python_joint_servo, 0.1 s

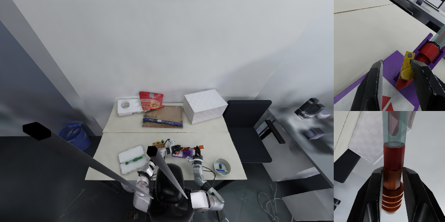R joints -12 -42 29 -16 -94 40 22, 340 -218 127, 99 -15 -1, 10 58 81, 17. L joints -64 12 -44 53 -59 10 -33, 376 -93 66, 36 -91 -22, -77 -42 47, 26. Camera -77 16 1019, 66 0 -75, 1 -100 0
right.servo_j([-0.214, -0.727, 0.498, -0.284, -1.636, 0.694, 0.376])
right.gripper.move(0.017)
left.servo_j([-1.117, 0.215, -0.776, 0.922, -1.030, 0.176, -0.585])
left.gripper.move(0.026)

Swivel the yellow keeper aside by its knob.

right.servo_j([-0.220, -0.739, 0.511, -0.284, -1.628, 0.705, 0.376])
right.gripper.move(0.000)
left.servo_j([-1.198, 0.140, -0.769, 1.157, -1.006, 0.111, -0.687])
